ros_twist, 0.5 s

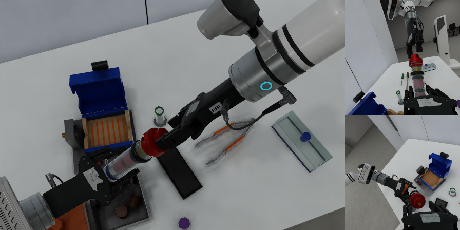R 329 4 236, 2 67 -74, 66 -56 -50, 43. L 328 90 154, 30 -92 -26, -94 -25 -23, 34. Camera 170 53 679, 38 -12 -92, -30 -95 0

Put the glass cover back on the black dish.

right_twist: {linear: {x: -0.019, y: -0.209, z: -0.072}, angular: {x: -0.23, y: -0.37, z: 0.58}}
right_gripper: {position: 0.036}
left_twist: {linear: {x: 0.048, y: 0.012, z: -0.006}, angular: {x: 0.35, y: -0.04, z: 0.00}}
left_gripper: {position: 0.020}
